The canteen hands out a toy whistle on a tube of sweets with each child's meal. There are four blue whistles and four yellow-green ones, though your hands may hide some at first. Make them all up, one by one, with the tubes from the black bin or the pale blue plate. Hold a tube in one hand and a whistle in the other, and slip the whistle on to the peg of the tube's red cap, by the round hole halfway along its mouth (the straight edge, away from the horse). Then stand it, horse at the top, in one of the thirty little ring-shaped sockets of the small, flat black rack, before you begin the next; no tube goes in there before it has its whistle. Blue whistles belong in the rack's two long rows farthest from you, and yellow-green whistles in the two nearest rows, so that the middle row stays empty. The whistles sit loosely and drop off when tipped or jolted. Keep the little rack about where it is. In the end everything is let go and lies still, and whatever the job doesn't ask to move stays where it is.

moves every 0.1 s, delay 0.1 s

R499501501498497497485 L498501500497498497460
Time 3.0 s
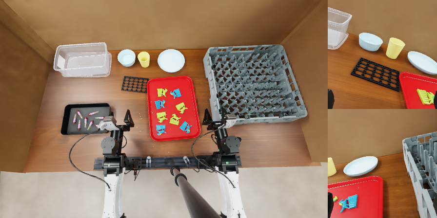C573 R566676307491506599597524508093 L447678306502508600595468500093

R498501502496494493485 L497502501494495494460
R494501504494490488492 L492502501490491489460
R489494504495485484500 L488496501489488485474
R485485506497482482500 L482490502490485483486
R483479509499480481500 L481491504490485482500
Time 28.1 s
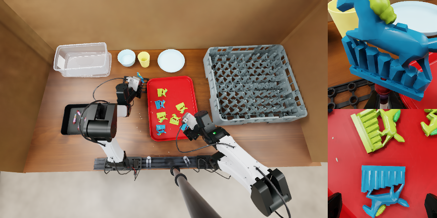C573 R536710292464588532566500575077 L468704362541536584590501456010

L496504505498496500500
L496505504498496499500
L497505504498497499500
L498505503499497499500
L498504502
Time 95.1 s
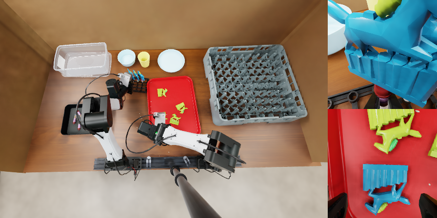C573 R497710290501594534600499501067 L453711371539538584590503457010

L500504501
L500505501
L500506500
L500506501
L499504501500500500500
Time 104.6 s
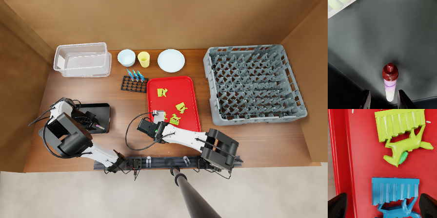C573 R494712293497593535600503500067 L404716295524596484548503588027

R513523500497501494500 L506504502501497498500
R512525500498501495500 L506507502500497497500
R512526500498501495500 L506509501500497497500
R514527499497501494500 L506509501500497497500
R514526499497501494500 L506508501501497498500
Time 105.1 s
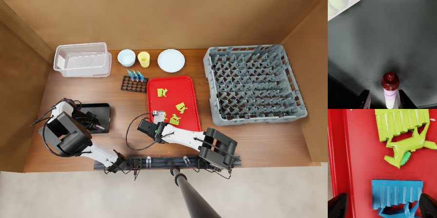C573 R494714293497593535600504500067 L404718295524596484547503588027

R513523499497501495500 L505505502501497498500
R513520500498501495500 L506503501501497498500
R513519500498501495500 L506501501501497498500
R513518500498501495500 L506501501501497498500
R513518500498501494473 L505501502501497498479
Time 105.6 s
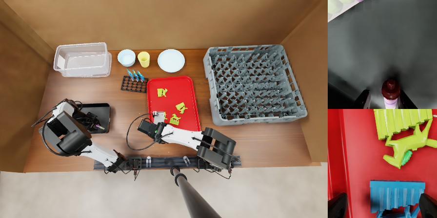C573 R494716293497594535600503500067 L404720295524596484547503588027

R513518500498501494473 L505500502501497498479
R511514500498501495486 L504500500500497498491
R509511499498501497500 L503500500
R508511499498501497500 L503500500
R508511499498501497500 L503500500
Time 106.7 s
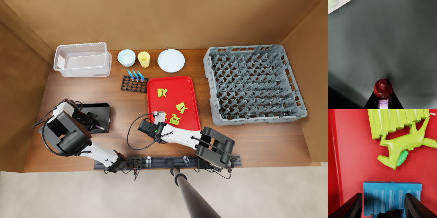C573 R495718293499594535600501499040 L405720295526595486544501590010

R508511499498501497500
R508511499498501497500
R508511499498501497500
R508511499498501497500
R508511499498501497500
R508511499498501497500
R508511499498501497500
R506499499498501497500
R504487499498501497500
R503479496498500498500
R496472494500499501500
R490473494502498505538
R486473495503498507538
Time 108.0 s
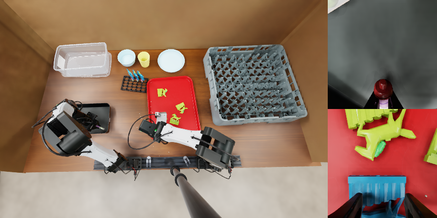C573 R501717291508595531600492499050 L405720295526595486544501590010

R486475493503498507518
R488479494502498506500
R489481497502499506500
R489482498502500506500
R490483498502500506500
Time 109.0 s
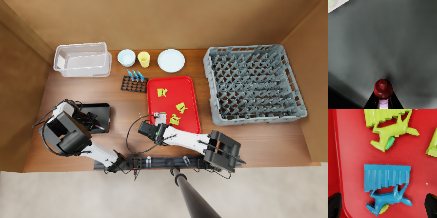C573 R498711289502594533600498502077 L405720295526595486544501590010

R498498500
R498499500
R499499500
hold
hold
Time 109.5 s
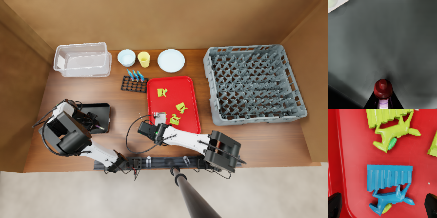C573 R497710289501594533600499501077 L405720295526595486544501590010

hold
R500501507507501501500
R500502515514502502500
R504508517518503501500
R516517515518504497500
R521521507511503493500
R523521500504502491500
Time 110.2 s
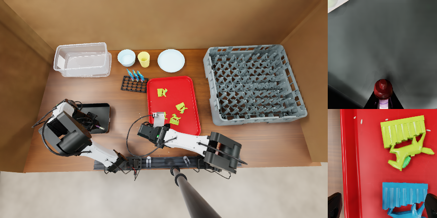C573 R494710294494588548600507500077 L405720295526595486544501590010

R519518498501501492500
R516519498500501493500
R515520498500501493500
R514521498500501493500
R515522498500501493500
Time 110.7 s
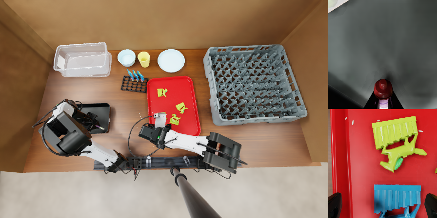C573 R495711294496587549600505499077 L405720295526595486544501590010

R514525498500500493500
R514527499500500493500
R515527498500500492500
R516528498500500492500
R516528498500500492500
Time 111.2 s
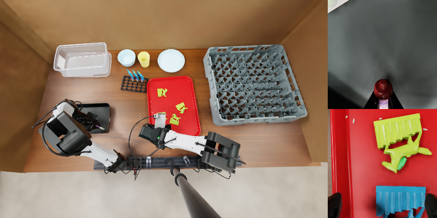C573 R495713294495587550600506499077 L405720295526595486544501590010

R517526498500500491500
R518524497499500491500
R518521497499500491500
R518520497499500491500
R518520497499500491500
R517520497499500491462
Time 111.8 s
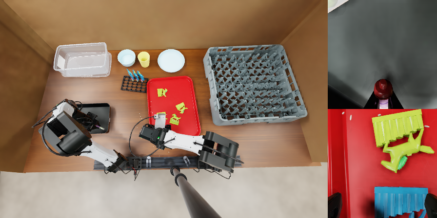C573 R495715294495587550600506499077 L405720295526595486544501590010

R517520498500500492462
R517520498500500492482
R514516498500500493500
R509511499499500495500
R509511498499500496500
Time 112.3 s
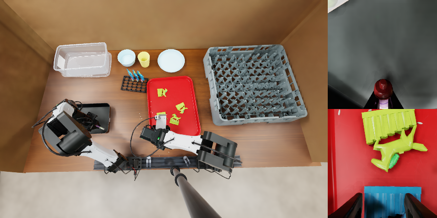C573 R497717294499586551600502499040 L405720295526595486544501590010

R508511498498500497500
R508511497497500497500
R507510496497500497500
R506511495496500497500
R506511496496500497500
R506510496496500497500
R506510496496500497500
R505510496497500498500
R505510496497500498500
R506510496496500497500
R506510496496500497500
R505510496496500498500
R505510496496500498500
R503499498496500498500
R501488500496500497500
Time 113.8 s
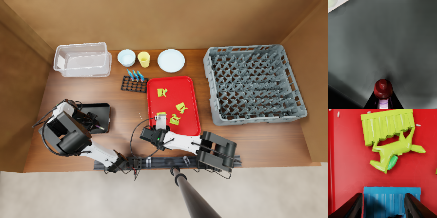C573 R497717294500585552600501499040 L405720295526595486544501590010

R500485498497500498500
R494483498498500503500
R492485497499500506538
R492486496499500506538
R492487497499501507518
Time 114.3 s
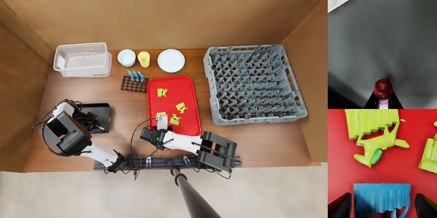C573 R501717292506587549600493499068 L405720295526595486544501590010

R492486498500501506500
R492485499501501506500
R491485499501500506500
R491485500501500507500
R491485500501500506500
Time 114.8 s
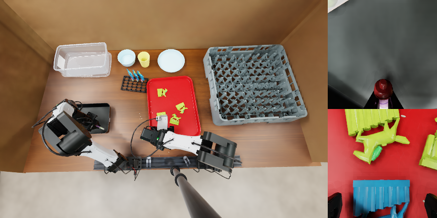C573 R501717292506587548600493499077 L405720295526595486544501590010

R493486500501500505500
R494490500501500504500
R495494501501501503500
R496497501
R497498501
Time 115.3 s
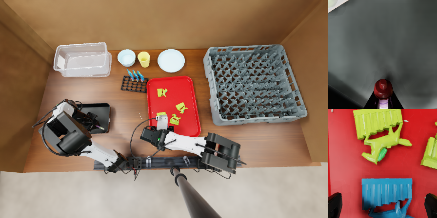C573 R500714292503587549600498499077 L405720295526595486544501590010

R497498501
R497498501
R497498501
R497498501
R498498501
R499499501
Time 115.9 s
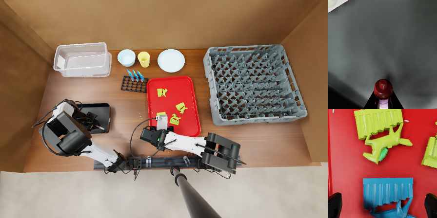C573 R500714292502587549600498498077 L405720295526595486544501590010

hold
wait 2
R499502505501497501500
R498504509501494502500
R504508507500496501500
R515513502498499496500
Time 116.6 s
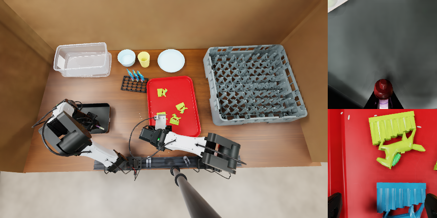C573 R496713293497586551600503500077 L405720295526595486544501590010

R518517499498501495500
R514518499498501496500
R514520500498500496500
R513522500498500496500
R515522499498500495500
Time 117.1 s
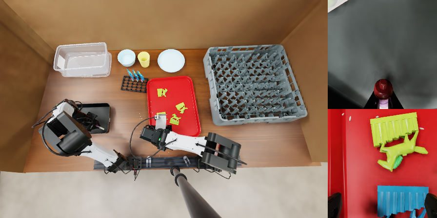C573 R496714294495586551600505501077 L405720295526595486544501590010

R517524498498501494500
R518525498497501493500
R519524498497500492500
R519522498497500492500
R518520498497500493500
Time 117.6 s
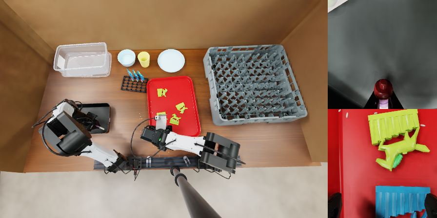C573 R496716293495586551600505501077 L405720295526595486544501590010

R517519498497500493500
R517519498497500493500
R517519498497501493500
R517519498497501493500
R514516499498500494500
R512514498498500495500
R512514498497500495500
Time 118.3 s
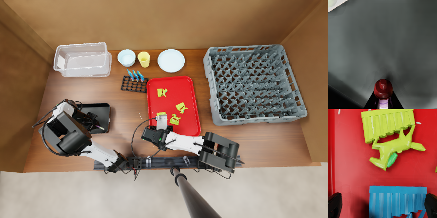C573 R498717293497586551600503501077 L405720295526595486544501590010

R511513497497501496500
R511513497497501496500
R510513497497501496500
R509513496497501497500
R509513496496500497500
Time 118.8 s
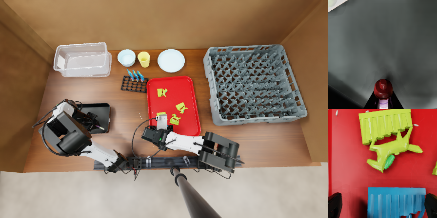C573 R499717294498585552600501501077 L405720295526595486544501590010

R509512496496500497500
R508512496496500497500
R508512496496501497500
R508512496496501497500
R508512496496501497500
R508512496496501497500
R508512496496501497500
R508512496496501497500
R508512496496501497500
R504503498496501497500
R500493500496501497500
R504493499497501498512
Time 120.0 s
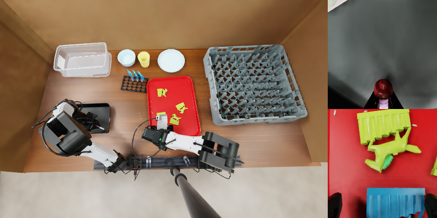C573 R501718293501586551600498501077 L405720295526595486544501590010

R497486500500500504512
R495487501501500505507
R497489500501499505500
R497491499501499505500
R497494500501500504500
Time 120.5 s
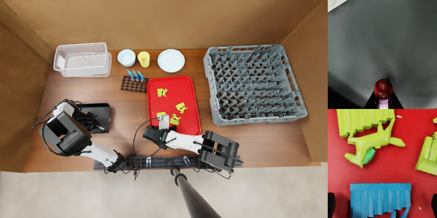C573 R503719293505587548600495500090 L405720295527595486544501590010

R496497500501500504500
R496496500501500503500
R496499500
R496502500
R496502499
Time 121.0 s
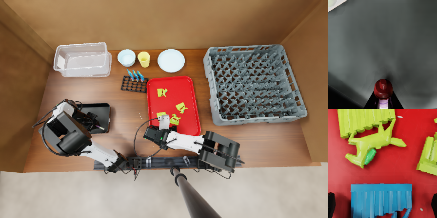C573 R503719293503587549600497500090 L405720295527595486544501590010

R497503499
R496504499
R497504499
R497504498
R498504498
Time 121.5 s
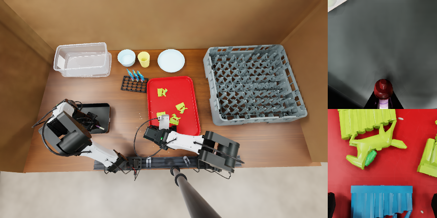C573 R502719294502587550600498500090 L405720295527595486544501590010

R498504498
R498504498
R498504498
R498504497
R498504497
R499504497
R499504497
R499504497
R499504497
R499504497
R499504497
R499504497
R499504497
R499505497
R499505497498499500460
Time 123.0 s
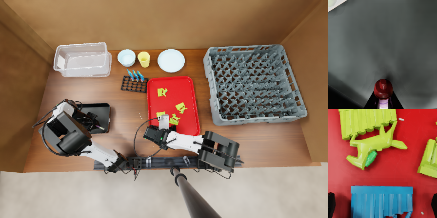C573 R502719294501586551600498500090 L405720295527595486544501590010

R499505497498499500460
R502504496498499499471
R502501495497499499486
R502501495497499499487
R502501495498499499487
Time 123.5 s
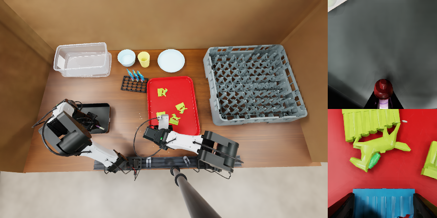C573 R501719294501586551600500500053 L405720295527595486544501590010

R501501496
R501501496
R501501496
R502501496
R501501496
R501501496
R501501496
R502501497
R502501497
R502501497
R502501497
R502501497
R502501497
R502501497
R502501497
R499492499499500503490 L497492502503500503500
R495483500500500506490 L494483505505500505500
R492475501502500508490 L493475507508500508500
R488466504504500512490 L489467510511501511500
R488464508503504513490 L490462511514504511500
R490463511501507513490 L494462509514507509500
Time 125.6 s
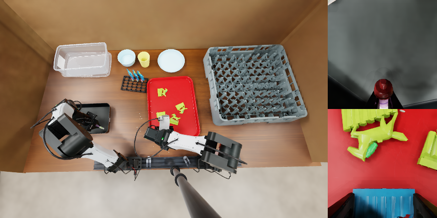C573 R502718292499588547600501501053 L405716296524597490544498590010

R492466514496513514490 L502467507516513507500
R488463518494517517490 L507470506518517506500
R483459521493519521490 L513471506520520506500
R483457521492520522490 L516472509522521506500
R486458522492520521490 L522473510522522506500
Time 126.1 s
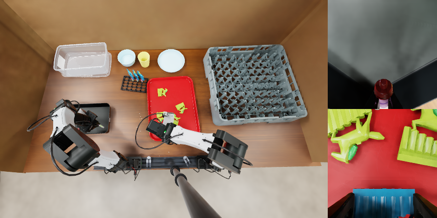C573 R506715292500595532599505485053 L409708297522597505556483581010

R487459522492520521490 L527474511522522506500
R489459524492520520490 L531475512523522506500
R490458525492520520490 L534475512523522505500
R491457527492519520490 L537476513523521505500
R492458527493519519490 L540478513522521505500
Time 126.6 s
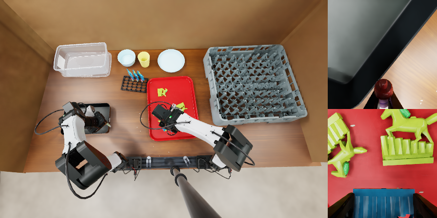C573 R509710296494599510590510457053 L422703299524594523574467558010

R490463523498513516490 L527481510517515504500
R491464523498513515490 L527482509516514504500
R494464524497514514490 L531483511518515504500
R494466527499513513490 L528483509516513504500
R495468528499513513490 L530482509516512504500
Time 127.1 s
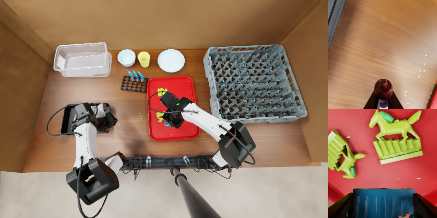C573 R512704299483598496578511439053 L437701301529589535584459534010

R497470526497513512490 L533483510517513504500
R498473526498512510490 L530484508515511503500
R498474527497512510490 L531485508515510502500
R500474526496513510490 L535485510516510502500
R499475527498512510490 L532485508514509501500
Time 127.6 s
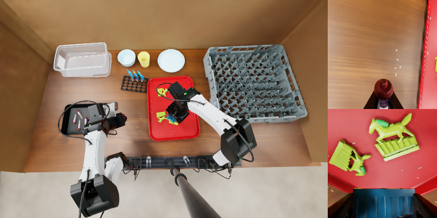C573 R514699303474596487568509427053 L449699303534584543589457513010

R500475527497512510490 L533485508514509501500
R501474527496513510490 L535486509515509501500
R501476527497512509490 L531486508514508501500
R501476527497512509490 L529487507513507502500
R501476527496513509490 L531487510515507503500
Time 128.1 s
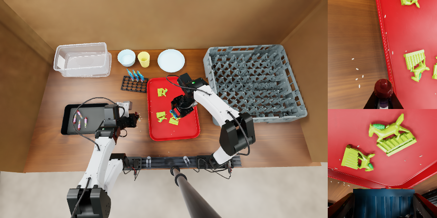C573 R518695307463590477555502416053 L466697305545575548589455488010

R502478526498512508490 L527488510514506503500
R503478527497512508490 L526488510514506503500
R503477526496513508490 L529488512515507503500
R502480526498512508490 L525490510513505503500
R503480525497513508490 L526492510513506503500
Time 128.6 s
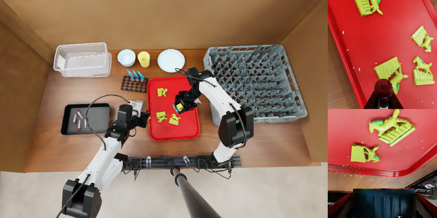C573 R521691312451582470540491409053 L483696308554566552584460463010

R504479525495513508490 L529490513516507502500
R503481524497511507490 L524490512514506502500
R503482525497512507490 L525491511514507503500
R503480524495514508490 L530489513517510503500
R503482522497512506490 L523489511515508503500
